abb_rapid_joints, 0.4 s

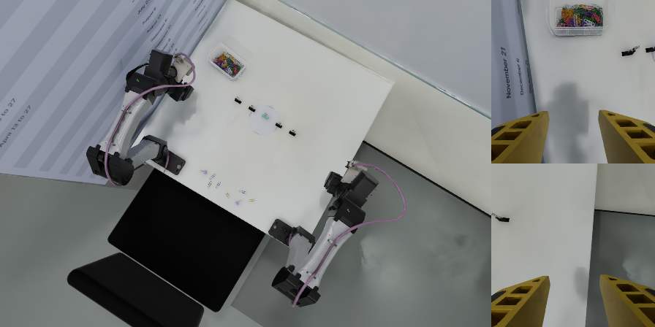R joints -4 61 59 -59 -6 -11, 255 -312 188, 48 7 -87, 14 -99 0, 50. L joints 10 62 58 -59 8 15, 254 333 180, 47 -6 -88, -12 -99 1, 49. Camera 16 -75 1213, 11 7 -99, 53 -85 0
T_ROB_R: MoveAbsJ [-4.1,61.4,58.5,-58.5,-5.8,-10.6], vmax, fine, tool0;
T_ROB_R: g_MoveTo 49.6;
T_ROB_L: MoveAbsJ [10.5,62.4,58.0,-58.5,8.4,15.2], vmax, fine, tool0;
T_ROB_L: g_MoveTo 49.1;

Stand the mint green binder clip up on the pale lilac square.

T_ROB_R: g_MoveTo 50.0;
T_ROB_L: MoveAbsJ [11.5,61.7,59.0,-59.5,9.6,17.3], vmax, fine, tool0;
T_ROB_L: g_MoveTo 49.7;
